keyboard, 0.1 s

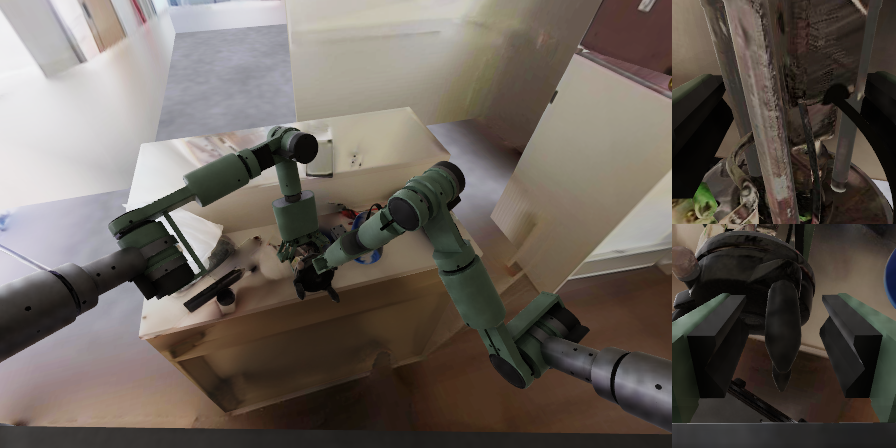R -8 591 421, -31 87 37, 86 9 51, 37. L -75 687 483, 11 96 -25, 88 2 48, 58. Base. Head 0 48. Camera 709, 0 74 67, 100 0 0

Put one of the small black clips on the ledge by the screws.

R> a1 f1 w1 x1 L> x42
